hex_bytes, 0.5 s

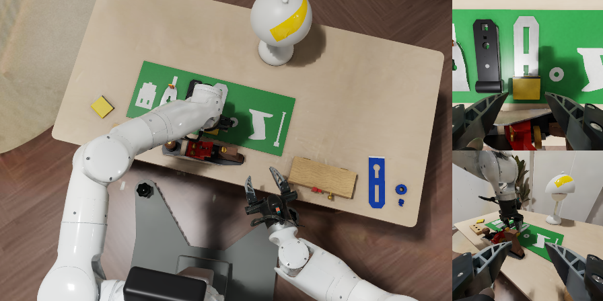R 89 1262 194, -30 31 90, 95 0 32, 66. L -60 1370 370, 2 100 7, 97 0 -25, 66. Camera 1413, -1 98 21, 100 1 0

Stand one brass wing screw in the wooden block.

8008008008008008003317EA7E261A81D7F7BA5D2A
